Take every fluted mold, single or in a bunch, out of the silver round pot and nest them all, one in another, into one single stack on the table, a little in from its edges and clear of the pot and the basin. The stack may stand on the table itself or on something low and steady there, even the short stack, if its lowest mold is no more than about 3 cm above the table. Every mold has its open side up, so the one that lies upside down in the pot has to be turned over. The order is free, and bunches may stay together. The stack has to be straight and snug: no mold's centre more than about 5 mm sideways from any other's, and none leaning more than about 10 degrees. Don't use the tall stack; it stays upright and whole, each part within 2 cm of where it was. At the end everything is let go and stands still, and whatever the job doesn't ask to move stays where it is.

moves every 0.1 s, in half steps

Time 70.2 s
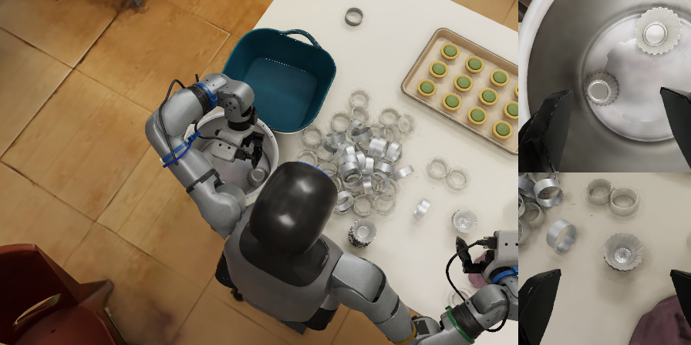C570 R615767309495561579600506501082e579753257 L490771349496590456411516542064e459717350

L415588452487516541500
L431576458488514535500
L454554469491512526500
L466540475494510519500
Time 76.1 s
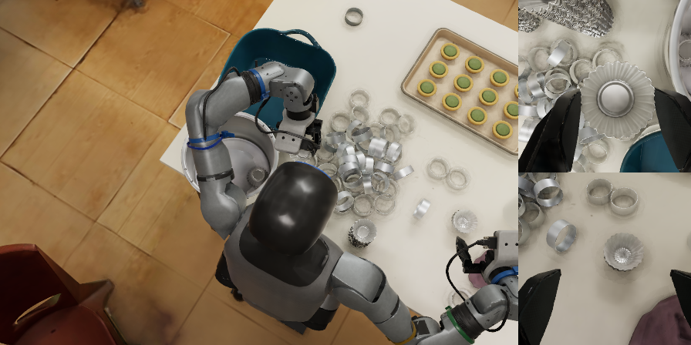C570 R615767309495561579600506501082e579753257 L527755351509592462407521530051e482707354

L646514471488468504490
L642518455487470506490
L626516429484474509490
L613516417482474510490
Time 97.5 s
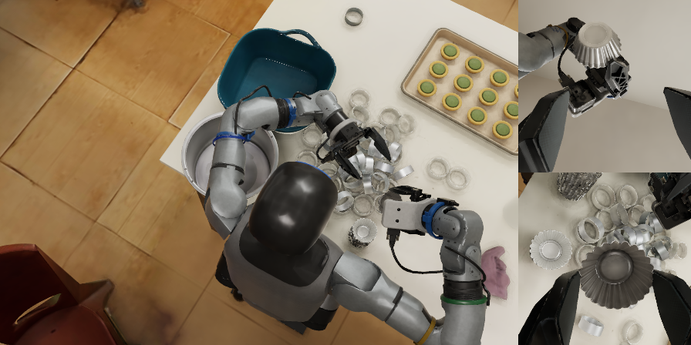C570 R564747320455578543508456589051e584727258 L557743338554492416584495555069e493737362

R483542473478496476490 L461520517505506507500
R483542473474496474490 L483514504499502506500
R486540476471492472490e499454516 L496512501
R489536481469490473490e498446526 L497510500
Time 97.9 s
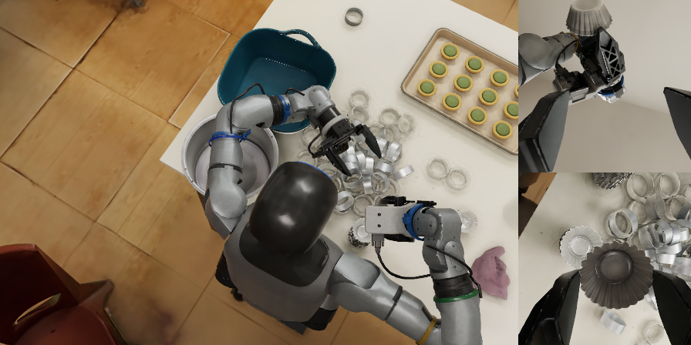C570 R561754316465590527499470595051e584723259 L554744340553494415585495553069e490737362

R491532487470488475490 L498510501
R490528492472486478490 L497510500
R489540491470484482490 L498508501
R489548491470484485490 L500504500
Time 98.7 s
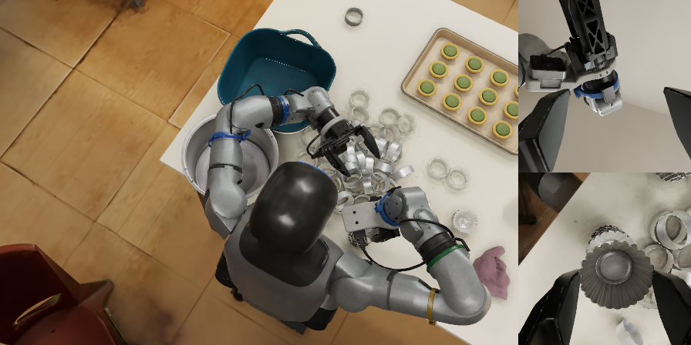C570 R558766314479598499480497598051e583709273 L554745340553494416585497553069e490738362

R502528499498492497490
R502522499498494497490
R502518499498494497490
R502516499498494497490
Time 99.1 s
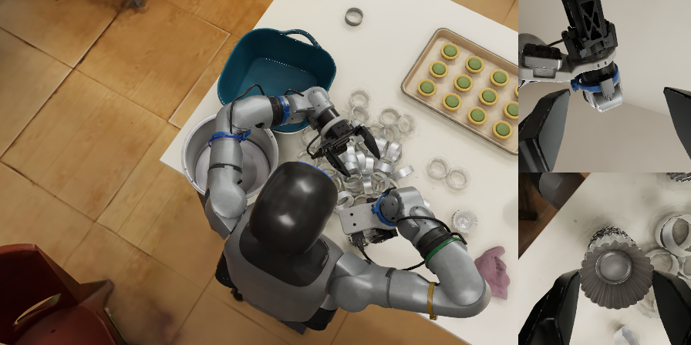C570 R558769314480598497477498597051e583708276 L554745340553494415585497553069e490738362

R502516499
R503514500499496498490
R503514500
R504510499
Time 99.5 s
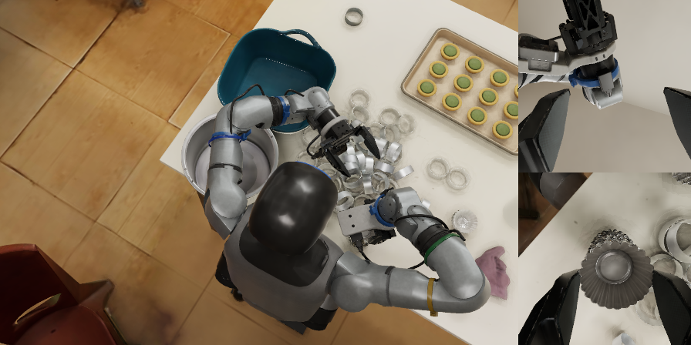C570 R557771313480598496475499597051e582708277 L554745340553494415585497553069e490738362

R506506501
R504502499
R504502499
R504502499
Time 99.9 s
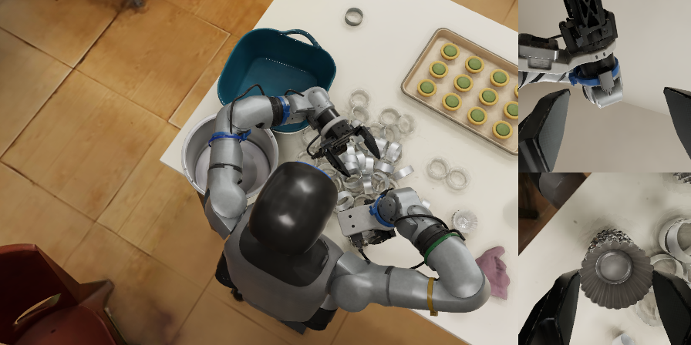C570 R558772313480598496474499597051e583708278 L554745340553494415585497553069e490738362

R504502499
hold
hold
hold
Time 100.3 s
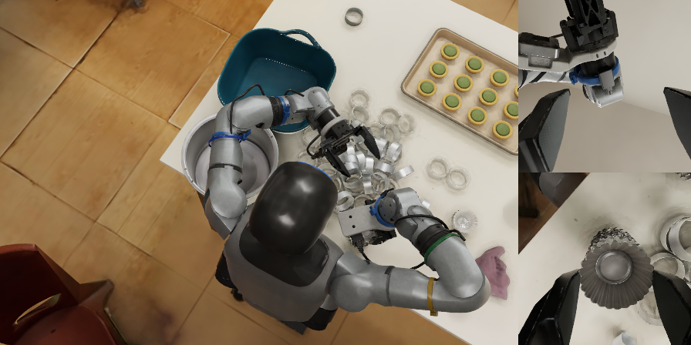C570 R558772313481598496474499597051e583708278 L554745340553494415585497553069e490738362

hold
R500500500499498498520
R500500500499498498520
R500500500500498500517
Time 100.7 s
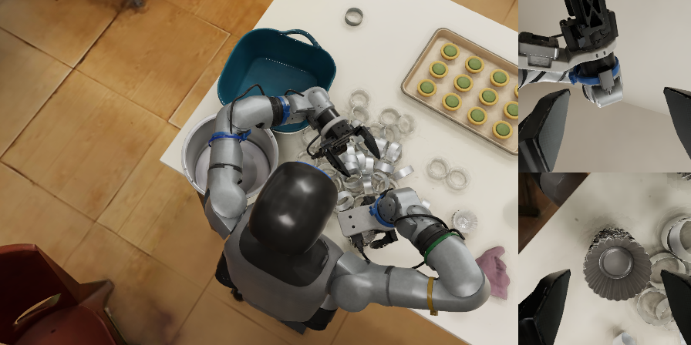C570 R558772313481598495474500597069e582708278 L554745340553494415585497553069e490738362

hold
hold
hold
hold
R500486500
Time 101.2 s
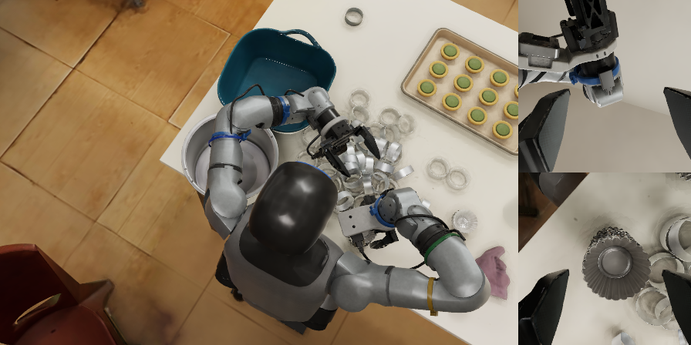C570 R558772313481598496473499596070e582708277 L554746340553494415585497553069e490738362

R500472500
R502446506
R502432510
R507430520
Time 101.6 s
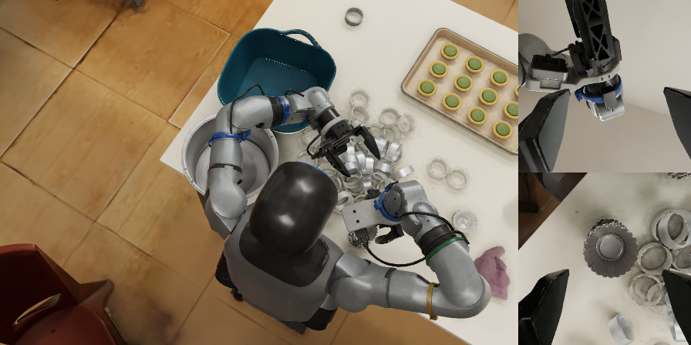C570 R559763315483598496473499596070e582707275 L554746340553494415585497553069e490738362

R508436526
R508452526
R506464523
R502480513
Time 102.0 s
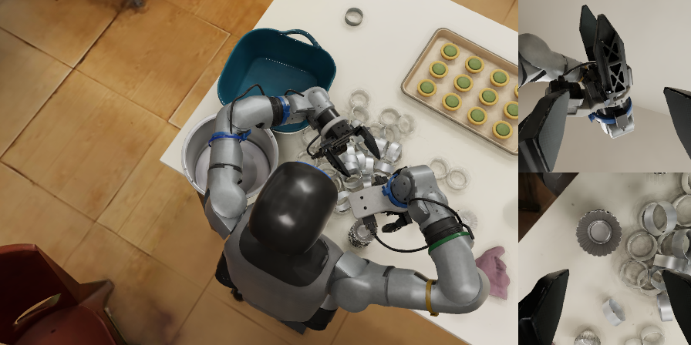C570 R561756319482598495473500596070e581705277 L554746340553494415585497553069e490738362

R499488506
R497494502
R497496502
R497496502
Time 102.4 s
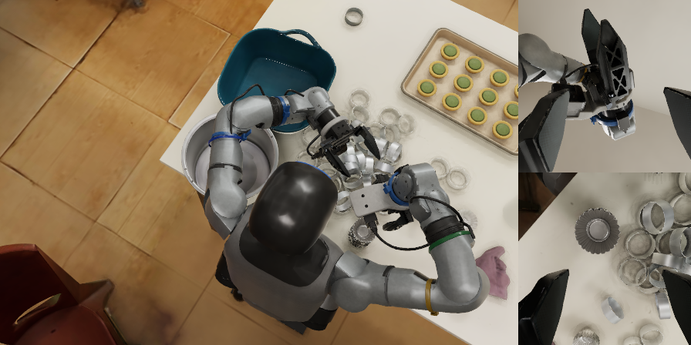C570 R561755319482598495473500596070e581705277 L554746340553494415585497553069e490738362

R497496502
hold
hold
hold
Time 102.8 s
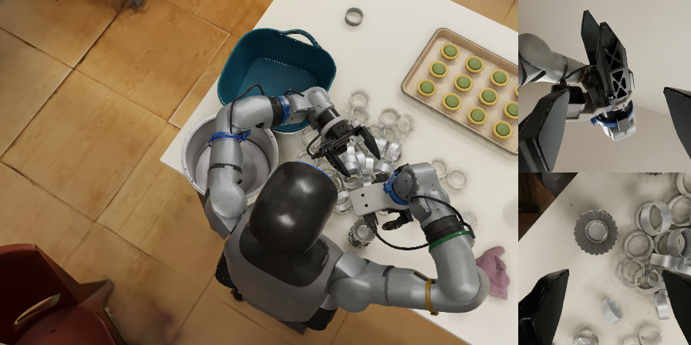C570 R561755319481598496473499596070e581705277 L554746340553494415585497553069e490738362

hold
hold
hold
hold
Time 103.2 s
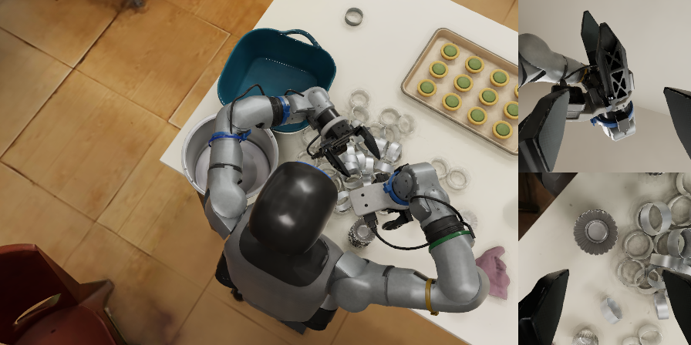C570 R561755319481598496473499596070e581705277 L554746340553494415585497553069e490738362

hold
hold
hold
hold
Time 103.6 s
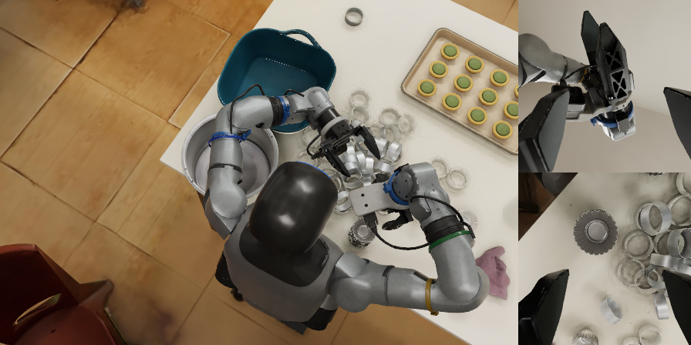C570 R561755319481598496473499596070e581705277 L554746340553494415585497553069e490738362

hold
hold
hold
hold
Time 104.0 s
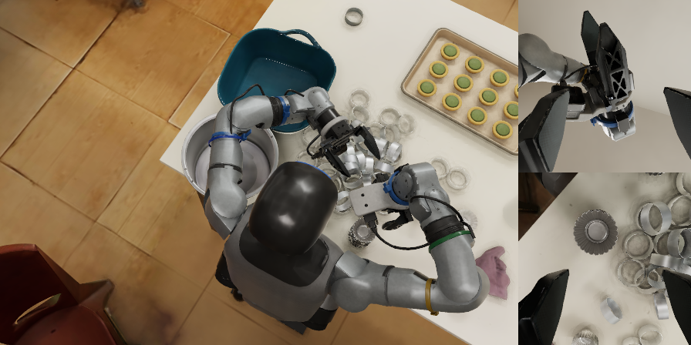C570 R561755319481598496473499596070e581705277 L554746340553494415585497553069e490738362

done
